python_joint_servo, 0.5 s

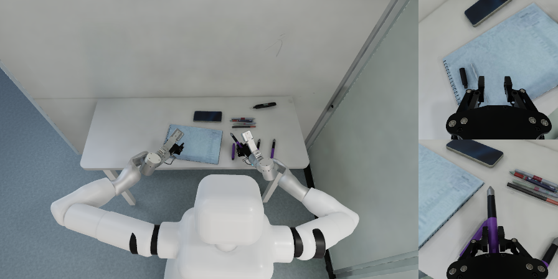R joints 37 49 -61 -109 60 28 -25, 522 -106 73, 78 36 -51, 48 -87 12, 14. L joints -67 73 88 -116 -68 22 14, 504 203 116, 76 -35 -55, -55 -80 -24, 27. Camera -152 49 1179, 54 0 -84, 2 -100 1
right.servo_j([0.644, 0.849, -1.070, -1.896, 1.047, 0.493, -0.442])
right.gripper.move(0.014)
left.servo_j([-1.165, 1.276, 1.542, -2.028, -1.190, 0.383, 0.242])
left.gripper.move(0.027)

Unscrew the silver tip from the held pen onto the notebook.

right.servo_j([0.924, 0.841, -1.228, -1.663, 0.709, 0.315, 0.287])
right.gripper.move(0.000)
left.servo_j([-1.199, 1.307, 1.599, -2.019, -0.820, 0.279, -0.028])
left.gripper.move(0.028)
